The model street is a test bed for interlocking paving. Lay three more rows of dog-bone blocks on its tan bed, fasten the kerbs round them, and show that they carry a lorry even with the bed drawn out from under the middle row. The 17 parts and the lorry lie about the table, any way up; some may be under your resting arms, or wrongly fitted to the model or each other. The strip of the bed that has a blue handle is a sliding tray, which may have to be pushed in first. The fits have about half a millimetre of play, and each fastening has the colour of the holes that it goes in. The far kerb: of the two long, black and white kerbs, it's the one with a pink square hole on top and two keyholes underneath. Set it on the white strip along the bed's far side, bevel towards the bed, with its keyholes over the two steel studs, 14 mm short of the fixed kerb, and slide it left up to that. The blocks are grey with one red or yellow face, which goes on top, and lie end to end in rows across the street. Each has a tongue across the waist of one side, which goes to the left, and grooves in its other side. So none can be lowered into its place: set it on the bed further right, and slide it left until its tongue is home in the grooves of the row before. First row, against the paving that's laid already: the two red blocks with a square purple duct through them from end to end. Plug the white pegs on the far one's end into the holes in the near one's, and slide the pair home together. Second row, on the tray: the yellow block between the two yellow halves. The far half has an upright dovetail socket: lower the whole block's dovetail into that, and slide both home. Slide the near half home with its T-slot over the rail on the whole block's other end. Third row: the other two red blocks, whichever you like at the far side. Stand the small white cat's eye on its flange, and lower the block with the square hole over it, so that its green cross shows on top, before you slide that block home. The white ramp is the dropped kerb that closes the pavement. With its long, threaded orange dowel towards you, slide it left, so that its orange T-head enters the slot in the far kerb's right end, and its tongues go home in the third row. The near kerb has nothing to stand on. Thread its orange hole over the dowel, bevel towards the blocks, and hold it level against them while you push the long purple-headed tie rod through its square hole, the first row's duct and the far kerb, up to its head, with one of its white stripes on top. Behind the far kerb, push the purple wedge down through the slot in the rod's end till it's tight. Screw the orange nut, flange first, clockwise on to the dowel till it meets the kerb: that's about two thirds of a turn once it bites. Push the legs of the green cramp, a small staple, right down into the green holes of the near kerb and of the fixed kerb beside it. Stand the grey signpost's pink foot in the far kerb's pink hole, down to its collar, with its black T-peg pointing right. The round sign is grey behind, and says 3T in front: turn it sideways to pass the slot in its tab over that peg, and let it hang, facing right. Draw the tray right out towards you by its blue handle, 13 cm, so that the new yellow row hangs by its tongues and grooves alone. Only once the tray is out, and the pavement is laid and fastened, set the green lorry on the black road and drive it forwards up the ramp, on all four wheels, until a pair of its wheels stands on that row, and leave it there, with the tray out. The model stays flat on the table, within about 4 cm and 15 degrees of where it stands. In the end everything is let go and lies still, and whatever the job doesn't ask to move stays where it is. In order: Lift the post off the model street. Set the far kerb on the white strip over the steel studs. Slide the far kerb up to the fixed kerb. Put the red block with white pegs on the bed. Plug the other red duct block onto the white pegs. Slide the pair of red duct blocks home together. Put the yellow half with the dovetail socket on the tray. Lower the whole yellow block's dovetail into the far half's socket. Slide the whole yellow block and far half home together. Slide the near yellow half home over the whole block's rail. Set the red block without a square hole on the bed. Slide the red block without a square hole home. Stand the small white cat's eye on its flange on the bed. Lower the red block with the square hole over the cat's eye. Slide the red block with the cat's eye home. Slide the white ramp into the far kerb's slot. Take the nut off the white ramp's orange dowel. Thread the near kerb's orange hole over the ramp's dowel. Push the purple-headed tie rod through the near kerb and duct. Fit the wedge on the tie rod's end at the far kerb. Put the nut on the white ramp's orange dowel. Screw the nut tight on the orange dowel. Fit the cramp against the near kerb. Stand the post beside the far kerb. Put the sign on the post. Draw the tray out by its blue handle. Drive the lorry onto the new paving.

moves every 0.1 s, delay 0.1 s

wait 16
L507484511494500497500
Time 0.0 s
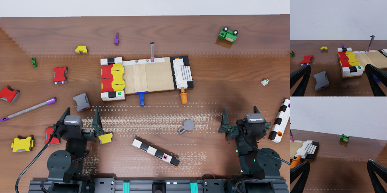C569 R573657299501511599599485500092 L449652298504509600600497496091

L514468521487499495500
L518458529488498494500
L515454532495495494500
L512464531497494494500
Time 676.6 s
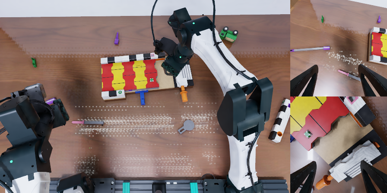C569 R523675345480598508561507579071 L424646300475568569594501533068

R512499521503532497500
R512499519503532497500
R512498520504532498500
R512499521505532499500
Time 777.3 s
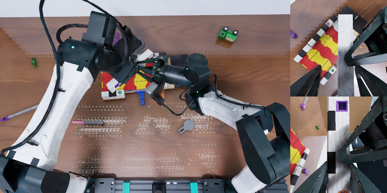C569 R489643330404503526498400504033 L487641328536586536572499430056

L505512492497502501500
L505511492497502501500
L505512492497502501500
L505511492497502501500
L504511492497502501500
L504511492497502501500
L504511492497502501500
L504511492497502501500
L504511492497502501500
L504508494
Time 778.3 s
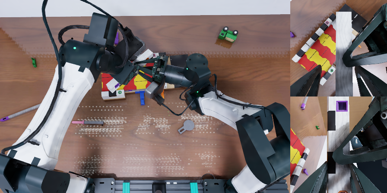C569 R489643330404503526498400504033 L487643328536587534571498430056

L503503497
L501501498
hold
hold
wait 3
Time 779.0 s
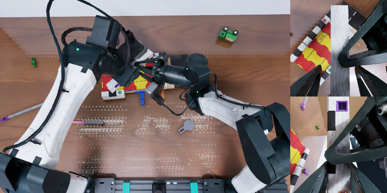C569 R489643330404503526498400504033 L488645327536587533571497429056

hold
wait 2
L501498500500500500460
L501498500500500500460
L500498500500500500466
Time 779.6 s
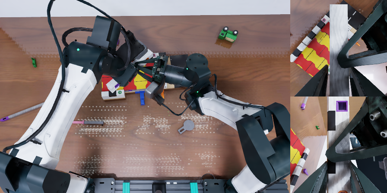C569 R489643330404503526498400504033 L488645326536587532570497429028

L500498501500500500479
L500498501500500500479
L500498501500500500479
L500498501
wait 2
L500498501
L500498501
L500498501
L500498501
hold
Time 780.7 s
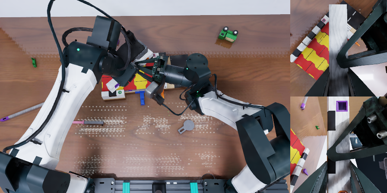C569 R489643330404503526498400504033 L488645326536587532570497429022

hold
hold
R500501500499500500524
R500501500500500500524
